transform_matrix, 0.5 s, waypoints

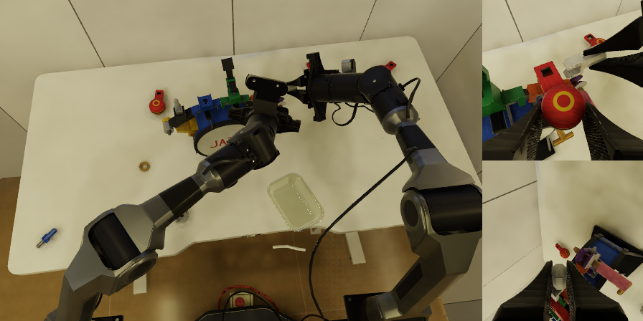R 483 -166 205, 53 58 -62, -70 -12 -70, 14. L 421 -100 216, 73 -21 -65, -29 -96 -2, 39. Camera -7 -15 868, 43 -3 -90, -7 -100 -1
right matrix: 0.480 -0.702 0.527 0.483 -0.808 -0.119 0.577 -0.166 -0.342 -0.702 -0.624 0.205; gripper: 0.014
left matrix: 0.614 -0.291 0.734 0.421 -0.206 -0.957 -0.206 -0.100 0.762 -0.024 -0.648 0.216; gripper: 0.039

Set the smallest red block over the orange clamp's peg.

right matrix: 0.479 -0.703 0.526 0.483 -0.808 -0.118 0.578 -0.167 -0.344 -0.701 -0.624 0.205; gripper: 0.000
left matrix: 0.606 -0.282 0.744 0.424 -0.188 -0.959 -0.210 -0.100 0.772 -0.013 -0.635 0.211; gripper: 0.000
